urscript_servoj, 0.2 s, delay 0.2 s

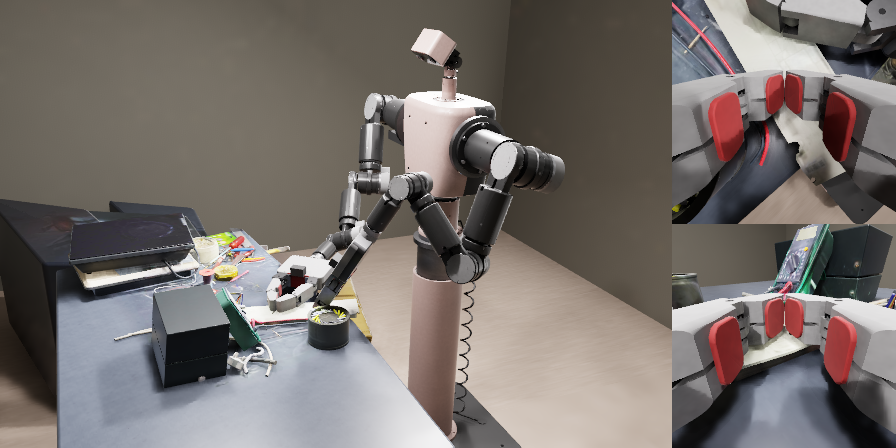R joints -76 115 -152 27 30 34 157, 563 142 38, 66 75 -6, 74 -67 -4, 11. L joints -109 -89 140 -127 -10 108 -18, 454 181 31, 38 -34 -86, -67 -74 0, 13. Camera 956 1674 845, -32 -88 -34, -94 35 0
servoj([-1.3247, 2.0149, -2.6542, 0.4672, 0.5241, 0.5982, 2.7441]) # right
rq_move(228) # right
servoj([-1.8976, -1.5549, 2.4357, -2.2166, -0.1751, 1.8800, -0.3133]) # left
rq_move(224) # left

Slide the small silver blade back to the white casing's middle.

servoj([-1.3631, 2.0015, -2.6268, 0.5444, 0.5094, 0.5566, 2.7074]) # right
